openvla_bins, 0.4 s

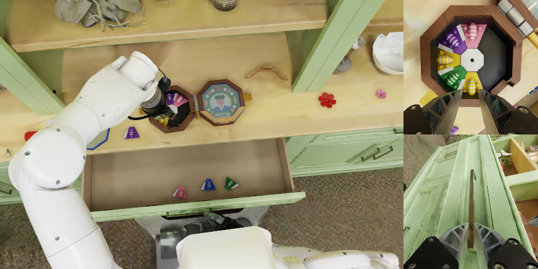R 22 280 1141, -81 -45 37, -3 -60 -80, 9. L -138 -69 1062, 9 24 97, 81 54 -21, 23. Camera 1233, 0 -34 -94

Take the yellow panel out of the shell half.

128 128 128 128 128 128 0 128 133 140 128 128 128 71
